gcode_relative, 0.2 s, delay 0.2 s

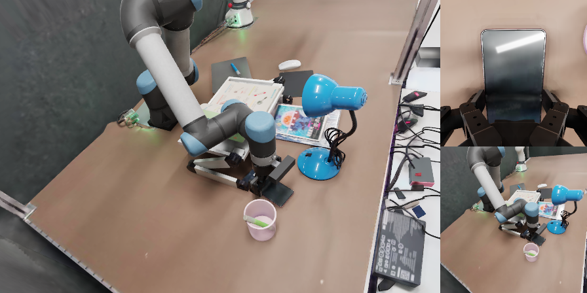R 590 -187 12, 0 0 -100, -28 -96 0, 74. Camera 796 -599 729, -45 52 -72, 86 47 -20

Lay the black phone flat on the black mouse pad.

G91 G1 X9.8 Y3.7 Z19.0 A0.3 B0.8 C0.9 S33.8
